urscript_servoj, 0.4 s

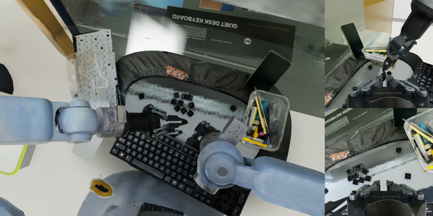R joints -3 46 -60 130 125 21 83, 341 -78 86, 39 6 -92, -34 -92 -20, 14. L joints -16 -27 93 -121 -56 -4 -1, 328 -7 125, 28 -83 -49, -95 -32 2, 9. Camera 179 16 1095, 18 4 -98, 24 -97 0
servoj([-0.0475, 0.7962, -1.0551, 2.2774, 2.1888, 0.3711, 1.4496]) # right
rq_move(220) # right
servoj([-0.2770, -0.4714, 1.6146, -2.1191, -0.9771, -0.0776, -0.0097]) # left
rq_move(232) # left

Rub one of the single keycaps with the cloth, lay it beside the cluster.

servoj([0.1894, 0.9219, -1.4260, 2.1715, 2.3022, 0.6456, 1.4765]) # right
rq_move(221) # right
servoj([-0.2779, -0.4612, 1.6192, -2.0924, -0.9551, -0.1195, 0.0275]) # left
rq_move(255) # left
